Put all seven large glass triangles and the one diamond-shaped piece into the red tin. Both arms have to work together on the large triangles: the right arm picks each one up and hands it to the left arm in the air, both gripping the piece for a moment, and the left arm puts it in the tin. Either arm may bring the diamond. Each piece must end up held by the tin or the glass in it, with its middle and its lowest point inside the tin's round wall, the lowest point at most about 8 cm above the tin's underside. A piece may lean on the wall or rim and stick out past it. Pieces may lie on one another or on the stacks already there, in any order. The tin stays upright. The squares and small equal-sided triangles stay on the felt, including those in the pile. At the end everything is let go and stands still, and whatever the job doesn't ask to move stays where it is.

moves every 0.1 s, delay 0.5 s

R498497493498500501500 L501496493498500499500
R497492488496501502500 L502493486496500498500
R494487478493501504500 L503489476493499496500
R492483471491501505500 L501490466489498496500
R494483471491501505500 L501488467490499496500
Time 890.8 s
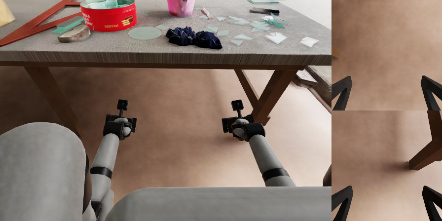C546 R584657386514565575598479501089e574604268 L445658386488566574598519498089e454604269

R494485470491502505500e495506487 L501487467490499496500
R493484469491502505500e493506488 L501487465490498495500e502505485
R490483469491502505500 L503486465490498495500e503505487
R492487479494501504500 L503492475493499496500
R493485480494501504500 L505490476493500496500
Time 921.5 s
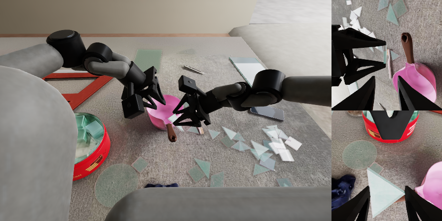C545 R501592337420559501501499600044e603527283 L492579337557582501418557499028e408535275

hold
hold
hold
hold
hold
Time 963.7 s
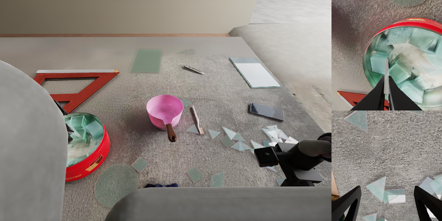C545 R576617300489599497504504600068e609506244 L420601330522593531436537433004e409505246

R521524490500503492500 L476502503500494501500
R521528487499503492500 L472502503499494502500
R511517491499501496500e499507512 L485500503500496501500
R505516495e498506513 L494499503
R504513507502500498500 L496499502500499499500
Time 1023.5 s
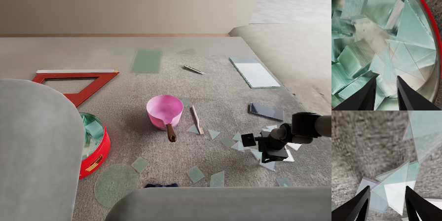C545 R591645332500600500515500599044e608530275 L392624327540588526451544425026e404529264

R496479497499500503505 L532481504502507499500
R491477497499500505500 L530482505503507500500
R485474496499500507500 L530484505503507500500
R483471497500499508500 L533486504503508500500
R489479497500499505500 L520491503502505501500
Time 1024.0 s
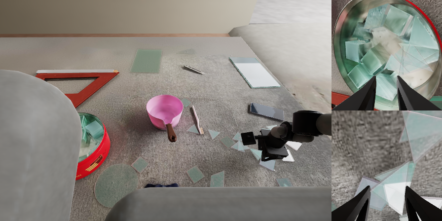C545 R590642333500600501514499599043e608528274 L398609328542588524446545429026e405519259

R489480497499500505500 L520490503502505501500
R481475497499499508500 L525489503502506501500
R476469499500498510500 L535486504502509500500
R486477501501499506500 L522490504502505500500
R484482499500500506500 L522490504502505500500
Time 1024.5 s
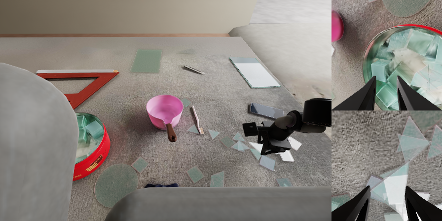C545 R585631333490600502513500599043e609521270 L416601330547585522438550440026e406513256

R475482498499499509500 L530490504502507499500
R468480498499498510500 L538486506503509499500
R480484501500499506500 L525490505502505499500
R478487499500499507500 L524490505502505499500
R471488498500499509500 L529489504502506500500
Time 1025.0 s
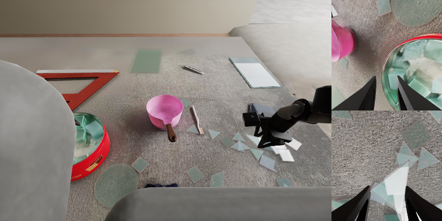C545 R577621334479598502512500599043e610516266 L427597331549585518431550448026e407511255

R463486499501498510500 L539485506503509499500
R475490500501499506500 L526489505502506499500
R472490500500499507500 L525491504502505499500
R467488501500499509500 L530488505502507499500
R461486501501498510500 L539484506503509499500
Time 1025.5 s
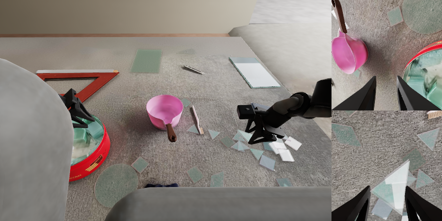C545 R565614334466594501510502599043e610515265 L440592332551585514426552459026e407511256

R472491499500498507500 L527488505503506499500
R473491499500498507500 L526488504502506499500
R468489500500498509500 L529487506502506499500
R460486499500497510500e501511508 L538483507503509499500
R471490498500498507500e501510506 L527488505503506499500e499509509
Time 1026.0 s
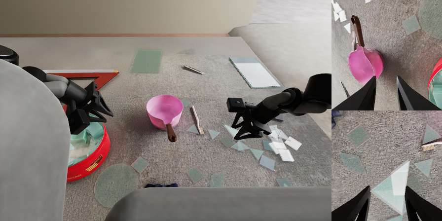C545 R551608335454589503509502600043e609516267 L455588334554583510422554470026e407512259

R474493496499499507500 L527489504503506499500e499510510
R470494496499499508500 L529493502501506499500
R462488498500498510500 L537492501500508499500
R471489498500498507500 L527491503501506499500
R472490498500499507500 L523494503502504499500
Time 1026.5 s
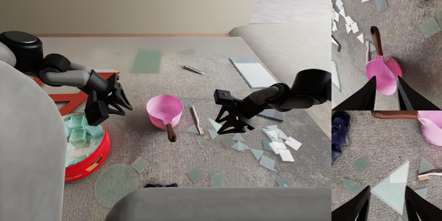C545 R536603336443582503505500600043e609519270 L470582336556583506419556483026e408515264

R468489499500499509500 L523499503501504500500
R461486498500497510500 L528499504501505499500
R472490497500498507500 L520499503501503499500
R477491498500499506500 L510501502
R478492498499499506500 L505503501
